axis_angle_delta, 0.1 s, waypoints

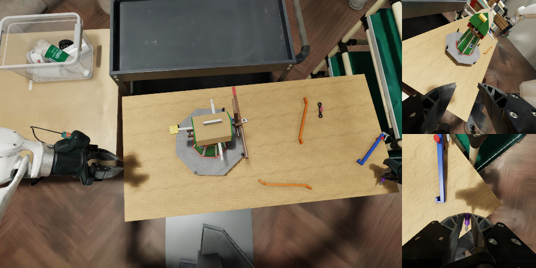R 325 -605 59, -1 0 -100, -63 -77 0, 9. L 388 252 224, -1 -71 -71, -72 -48 50, 42. Camera 308 22 861, 24 -1 -97, -4 -100 0

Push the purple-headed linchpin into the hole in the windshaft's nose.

right position: 0.2 0.2 0.0; rotation: -0.76 -0.39 0.52 0.1; gripper: 0.0
left position: -0.1 0.0 0.0; rotation: 0.80 -0.57 -0.21 0.2; gripper: 4.3
